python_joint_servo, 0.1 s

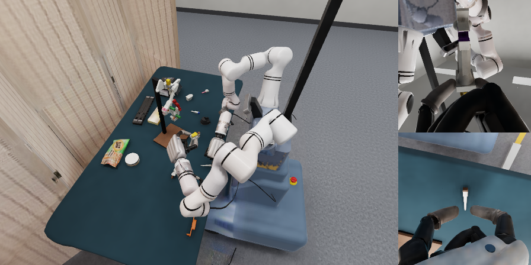R joints 120 -107 -22 -95 -45 62 -41, 218 142 60, 28 5 -96, -19 98 0, 17, tips 14 96 115, 4 116 149, -8 77 94, -25 82 78, -43 76 77. L joints -39 -51 11 -70 118 95 -90, 295 235 342, -52 -85 4, 85 -51 15, 24, tips 18 95 116, 44 117 141, 34 76 79, 51 74 70, 61 81 51. Camera 133 785 1053, 15 -63 -76, -97 -24 0
right.servo_j([2.095, -1.864, -0.379, -1.655, -0.788, 1.086, -0.709])
right.gripper.move(0.017)
right.move_thumb(0.014, 0.096, 0.115)
right.move_index(0.004, 0.116, 0.149)
right.move_middle(-0.008, 0.077, 0.094)
right.move_ring(-0.025, 0.082, 0.078)
right.move_little(-0.043, 0.076, 0.077)
left.servo_j([-0.682, -0.892, 0.185, -1.216, 2.057, 1.660, -1.563])
left.gripper.move(0.024)
left.move_thumb(0.018, 0.095, 0.116)
left.move_index(0.044, 0.117, 0.141)
left.move_middle(0.034, 0.076, 0.079)
left.move_ring(0.051, 0.074, 0.070)
left.move_little(0.061, 0.081, 0.051)

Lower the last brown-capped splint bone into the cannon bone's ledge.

right.servo_j([2.082, -1.885, -0.382, -1.629, -0.795, 1.084, -0.706])
right.gripper.move(0.025)
right.move_thumb(0.014, 0.096, 0.114)
left.gripper.move(0.000)
left.move_thumb(0.019, 0.095, 0.116)
